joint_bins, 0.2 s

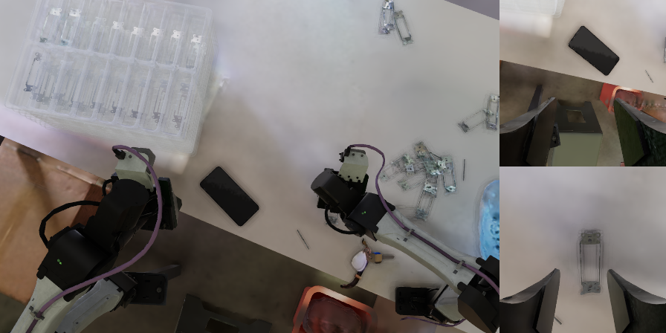R joints 52 102 71 -40 22 53, 261 -131 73, 48 -1 -88, -8 -100 -4, 54. L joints -34 65 87 -72 -7 -30, 207 263 307, 59 -25 -76, -10 -96 24, 62. Camera 131 84 1143, 18 1 -98, 4 -100 0

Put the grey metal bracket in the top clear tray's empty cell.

127 133 119 143 127 126 157 128 128 128 128 128 128 180
